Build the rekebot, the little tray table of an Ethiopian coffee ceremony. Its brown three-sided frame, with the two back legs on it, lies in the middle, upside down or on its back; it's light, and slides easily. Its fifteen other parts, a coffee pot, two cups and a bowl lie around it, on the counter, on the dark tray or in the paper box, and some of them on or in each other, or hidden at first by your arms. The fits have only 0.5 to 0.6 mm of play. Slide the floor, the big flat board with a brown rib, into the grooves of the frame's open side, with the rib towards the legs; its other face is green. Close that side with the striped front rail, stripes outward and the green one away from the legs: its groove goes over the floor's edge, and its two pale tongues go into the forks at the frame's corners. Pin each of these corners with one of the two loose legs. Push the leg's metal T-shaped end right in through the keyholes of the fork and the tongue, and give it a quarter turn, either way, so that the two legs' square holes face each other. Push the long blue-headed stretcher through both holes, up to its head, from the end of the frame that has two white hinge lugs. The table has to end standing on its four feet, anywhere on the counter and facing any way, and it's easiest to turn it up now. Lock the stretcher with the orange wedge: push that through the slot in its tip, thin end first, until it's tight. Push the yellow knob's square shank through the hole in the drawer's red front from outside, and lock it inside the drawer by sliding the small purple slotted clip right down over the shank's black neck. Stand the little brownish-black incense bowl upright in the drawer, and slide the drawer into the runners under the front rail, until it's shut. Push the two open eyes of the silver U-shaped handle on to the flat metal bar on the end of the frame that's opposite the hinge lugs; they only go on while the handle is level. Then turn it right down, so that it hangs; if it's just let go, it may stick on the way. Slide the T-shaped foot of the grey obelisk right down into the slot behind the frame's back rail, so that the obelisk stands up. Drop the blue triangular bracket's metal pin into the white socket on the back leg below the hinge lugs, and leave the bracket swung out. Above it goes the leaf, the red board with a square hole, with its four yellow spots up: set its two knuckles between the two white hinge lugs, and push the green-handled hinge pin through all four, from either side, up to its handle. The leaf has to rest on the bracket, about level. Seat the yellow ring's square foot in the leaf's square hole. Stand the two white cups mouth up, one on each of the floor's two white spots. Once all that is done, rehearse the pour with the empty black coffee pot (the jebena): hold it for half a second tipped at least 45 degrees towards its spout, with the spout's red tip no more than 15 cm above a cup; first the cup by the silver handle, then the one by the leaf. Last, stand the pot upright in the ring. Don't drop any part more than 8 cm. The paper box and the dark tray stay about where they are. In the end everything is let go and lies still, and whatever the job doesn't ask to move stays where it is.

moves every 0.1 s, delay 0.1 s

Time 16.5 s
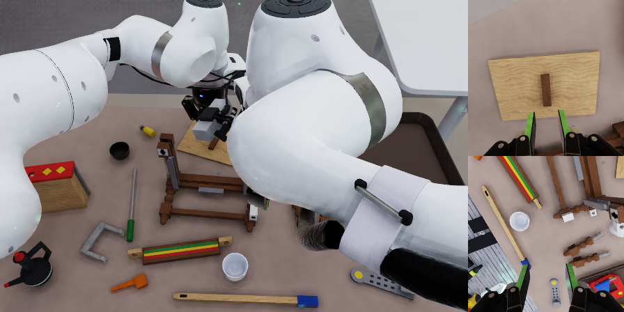C551 R513631340500600501539499592052e586552243 L483669411499600498594500465033e417584313

L502507504
L503508503
L502506503
L501503502
L500501502
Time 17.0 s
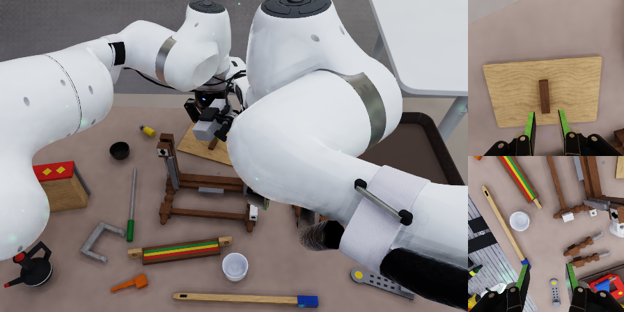C551 R513631340500600501539499592052e586552243 L484671412499600498594500465033e418586314

hold
hold
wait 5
L499507499
L499513498501500500500
L499515497502500499500
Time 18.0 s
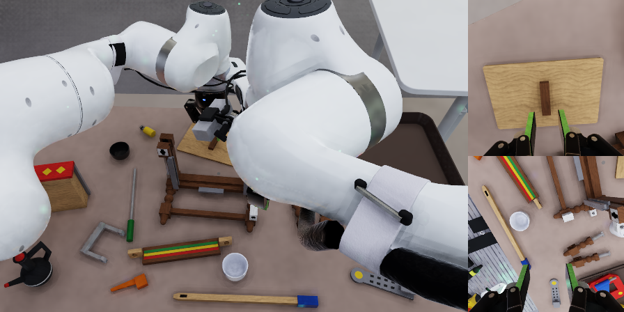C551 R513631340500600501539499592052e586552243 L484673412499600499594500465033e418586314

L499510497
L499505497
L499506499
L500508500
L500508500
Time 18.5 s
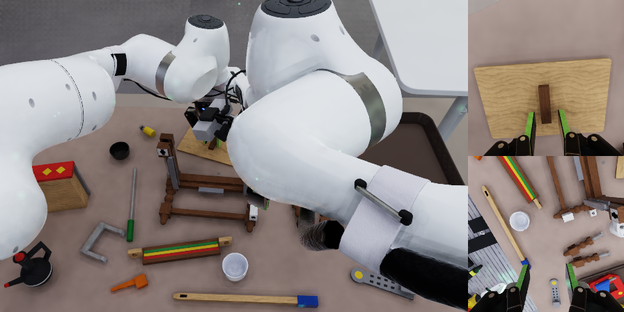C551 R513631340500600501539499592052e586552243 L484678412500600500594500465033e418585314

L500507500
L499504500
L499502500501500500466
L500500499501500500466
L500499498500500500468
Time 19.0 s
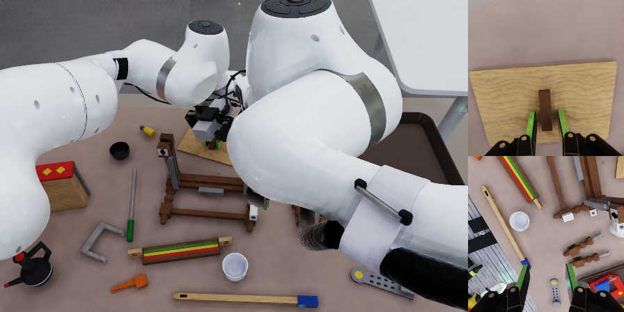C551 R513631340500600501539499592052e586552243 L484681412500600501594500465026e418586314

L500499499500500500478
L499499499500500500485
L499499499500500500486
L500500499500500500486
hold
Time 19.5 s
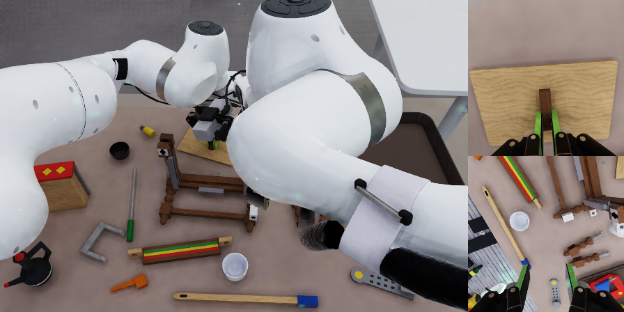C551 R513631340500600501539499592052e586552244 L484680412500600501594500465014e418586314

hold
R504493504497503505476
R508485508495506510476
R514484511493508513478
R513490508492509513489
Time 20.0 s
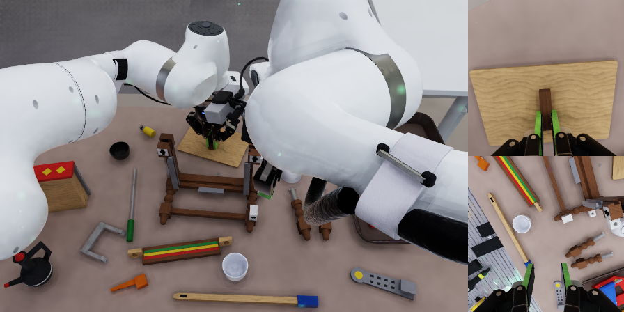C551 R515627343490599496544508589035e587552244 L484681412500600501594500465014e418585314

R510495509492509513500 L502486504500501499490
R511494511492509513500 L504471509501503499490
R507496506495505508500 L502475506
R505497504495503506500 L504478505500503499490
R503496504494505507500 L508478508501505497490
